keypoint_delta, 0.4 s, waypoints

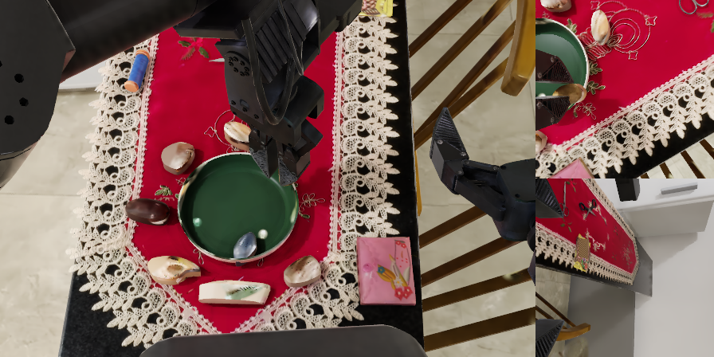R 214 676 478, -15 25 96, 99 2 15, 103. L 5 813 483, 3 100 1, 81 -2 -58, 14. Camera 879, -1 87 50, 100 1 0

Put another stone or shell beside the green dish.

L515510536502499529519500500
